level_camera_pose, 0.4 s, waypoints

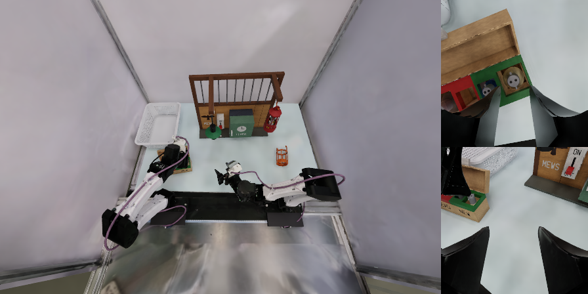R -9 770 330, -55 2 83, 84 2 55, 62. L -227 841 407, 14 70 70, 98 0 -19, 39. Camera 961, -2 86 50, 100 2 0
R498692332445502583584502555062 L443710352514570570598500481039

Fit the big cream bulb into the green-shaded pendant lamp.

R498692332445502584584502555063 L443709354511567574599500485039
